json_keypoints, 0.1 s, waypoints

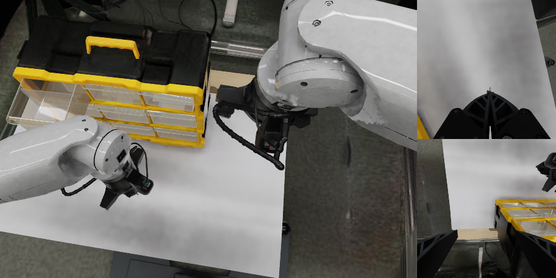R 379 -68 361, 17 14 -98, -7 99 13, 79. L 264 177 89, -8 -6 -99, -96 29 7, 1. Camera 125 -34 844, 37 6 -93, 17 -99 0
{"right": {"points": [359.2, -85.7, 477.8, 382.5, -117.2, 354.1, 375.7, -19.5, 367.4]}, "left": {"points": [274.6, 183.5, 208.0, 254.5, 179.9, 89.3, 274.5, 173.9, 87.9]}}

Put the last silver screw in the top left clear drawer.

{"right": {"points": [358.9, -86.2, 477.1, 382.3, -118.3, 353.4, 376.2, -19.5, 366.9]}, "left": {"points": [291.2, 202.1, 286.8, 261.0, 184.8, 171.6, 280.6, 182.1, 168.6]}}
